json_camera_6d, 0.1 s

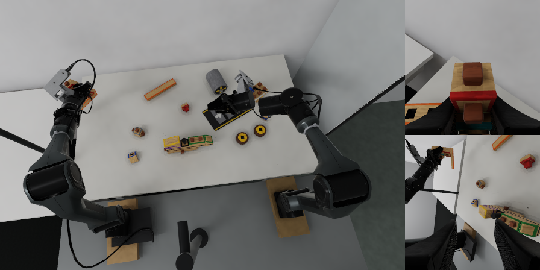R 43 -87 736, -85 15 50, 52 9 85, 49. L -468 -175 855, -25 -57 78, 76 -62 -21, 31. Camera 908, -2 -37 -93
{"right": {"position": [0.043, -0.087, 0.736], "rotation": [-0.085, -0.985, 0.151, 0.519, 0.085, 0.850], "gripper": 0.049}, "left": {"position": [-0.468, -0.175, 0.855], "rotation": [-0.603, -0.535, -0.592, 0.756, -0.619, -0.211], "gripper": 0.031}}

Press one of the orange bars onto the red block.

{"right": {"position": [0.043, -0.087, 0.736], "rotation": [-0.085, -0.985, 0.151, 0.519, 0.086, 0.850], "gripper": 0.050}, "left": {"position": [-0.471, -0.168, 0.866], "rotation": [-0.428, -0.643, -0.635, 0.880, -0.456, -0.132], "gripper": 0.000}}
